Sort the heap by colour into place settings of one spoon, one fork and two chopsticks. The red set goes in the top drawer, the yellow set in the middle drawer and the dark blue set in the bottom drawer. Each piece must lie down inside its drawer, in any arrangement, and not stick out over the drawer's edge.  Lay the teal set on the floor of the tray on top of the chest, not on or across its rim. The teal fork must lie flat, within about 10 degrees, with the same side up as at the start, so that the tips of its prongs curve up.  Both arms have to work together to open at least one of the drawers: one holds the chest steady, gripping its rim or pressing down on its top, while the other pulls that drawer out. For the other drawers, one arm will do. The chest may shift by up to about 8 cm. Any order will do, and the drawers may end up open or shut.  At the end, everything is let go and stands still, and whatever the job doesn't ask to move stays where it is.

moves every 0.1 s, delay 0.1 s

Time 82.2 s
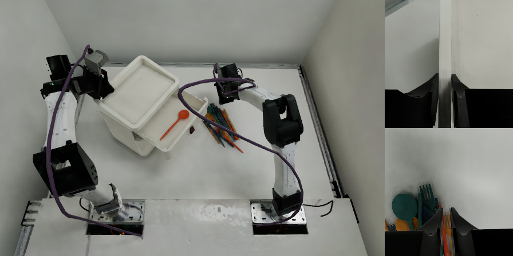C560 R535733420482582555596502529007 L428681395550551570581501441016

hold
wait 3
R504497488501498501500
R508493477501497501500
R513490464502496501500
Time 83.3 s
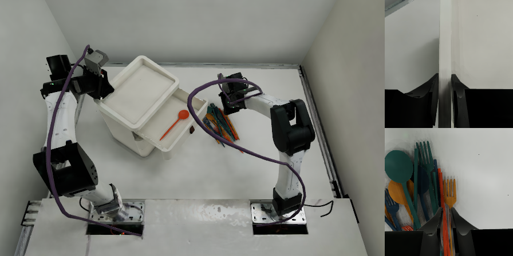C560 R540732405480584550594502534007 L428681395550551570581501441016

R512483467506496502500
R512491468505496501500
R509495474506497502500
R507498477506497502500
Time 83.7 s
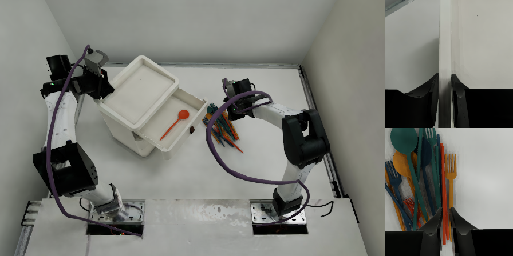C560 R543729394478583552593502537007 L428681395550551570581501441016

R506499480505498502500
R504496487505498502500
R502496491506498502500
R502497493505499501500
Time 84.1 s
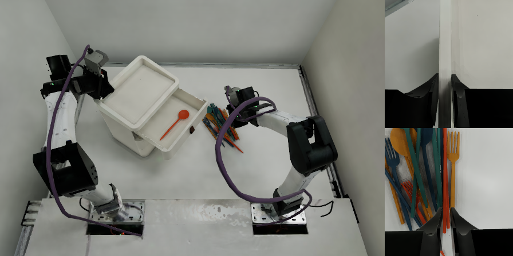C560 R546731388476582552592502538007 L428681395550551570581501441016

R502499492505499501500
R502499492504499501500
R502499492504499501500
R502499493505499501500
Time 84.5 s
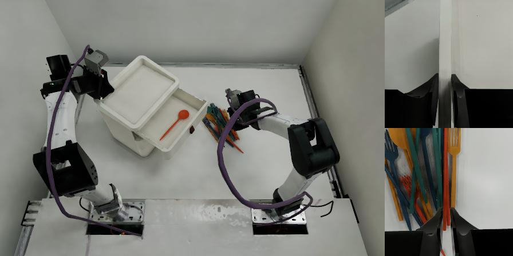C560 R547732385476582552592502539007 L428681395550551570581501441016

R501498495505499501500
R501496496505499501500
R500494499504500501500
R500493500504500501500
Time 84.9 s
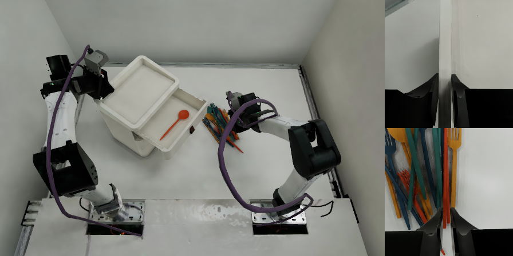C560 R547733384476582552592502539007 L428681395550551570581501441016

R501494500504500501500
R501494500504500501500
R501495500504500501500
R500497500
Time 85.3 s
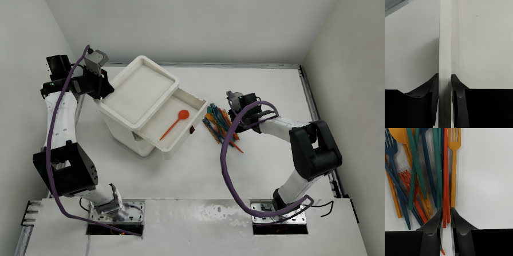C560 R547732384475581554592502539007 L428681395550551570581501441016

hold
hold
hold
R501502499
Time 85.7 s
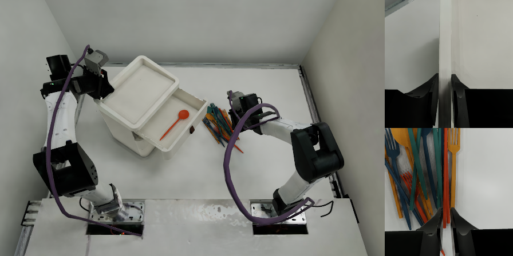C560 R547731384475579555592502539007 L428681395550551570581501441016

R501502499
R500501499
hold
R498502501499501500514
R496503502498502500514
R494504504498503500510
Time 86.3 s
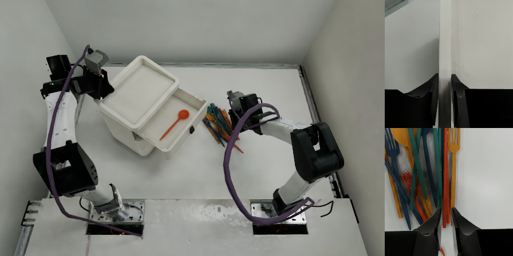C560 R547732384475579555592502539016 L428681395550551570581501441016

R492505506498504500500
R493508505497504500500
R495509505497504499500
R497509505497504499500
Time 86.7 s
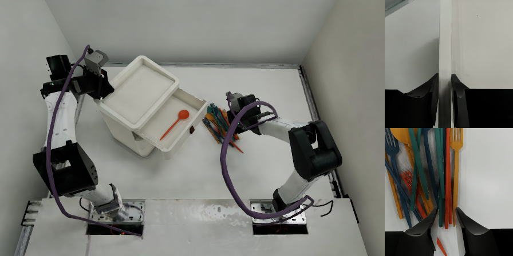C560 R546734383476581554592502538021 L428681395550551570581501441016

R497509505497503499500
R496506505498503499500
R496505505498502499500
R496505506
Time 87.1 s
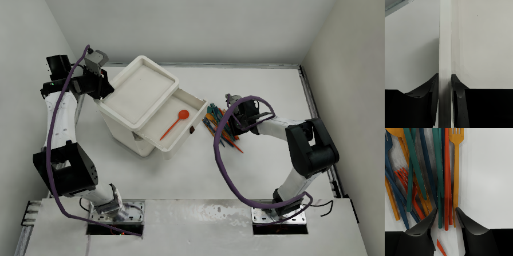C560 R547737383477583551593502537021 L428681395550551570581501441016

R496505505498502499500
R496507505497502499500
R496508505497502499500
R496507505498502499500
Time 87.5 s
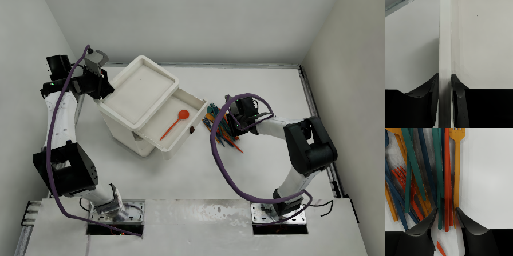C560 R547739382478584550593502537021 L428681395550551570581501441016

R497505504
R496502505
R496501505
R496501505
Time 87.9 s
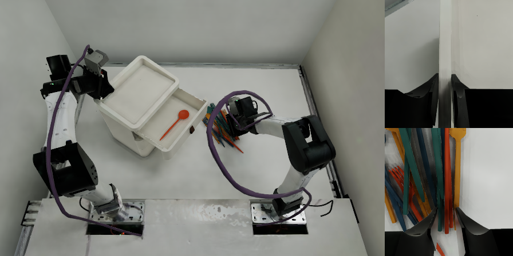C560 R547740382479585549593502537021 L428681395550551570581501441016

R496501505
R497500505
R498500503
hold
hold
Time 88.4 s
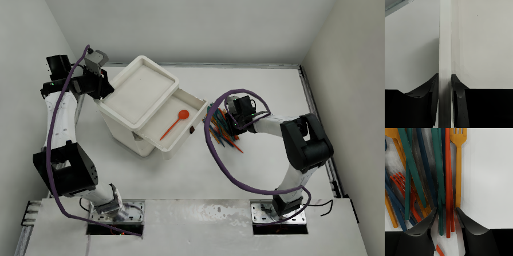C560 R546740384479585549593502536021 L428681395550551570581501441016

hold
hold
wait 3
R500495500500500501500
R499490501502499501500
